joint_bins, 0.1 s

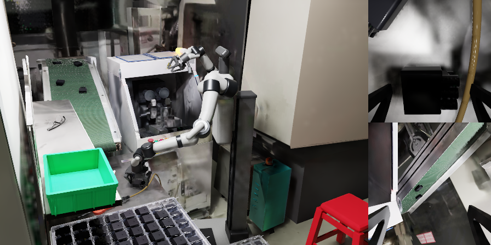R joints 38 71 124 -141 31 -38 -91, 278 -240 533, 80 2 -61, 28 88 39, 89. L joints -21 33 -18 -71 -44 -21 -78, 480 272 22, -7 -17 -98, -94 34 0, 89. Camera 374 1802 918, -8 -94 -34, -100 9 0

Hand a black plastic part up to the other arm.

128 128 128 128 128 128 128 253 128 128 128 126 128 131 128 228
